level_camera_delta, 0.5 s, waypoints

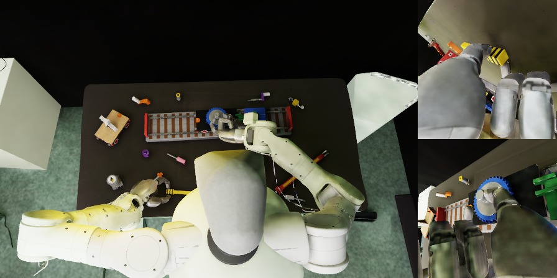R 27 1163 483, -38 34 86, 91 0 41, 32, tips -33 -76 200, -29 -113 199, -15 -76 99, 4 -80 92, 22 -87 79. L -183 1285 211, 62 78 -4, -15 17 97, 29, tips -34 85 195, -32 122 194, -12 79 97, 5 80 91, 24 86 80. Camera 1301, -1 95 32, 100 1 0

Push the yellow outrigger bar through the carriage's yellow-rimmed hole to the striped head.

R500500500500500500502t500500500i500501500 L503505501500500500502t500500500i500500500m500500500
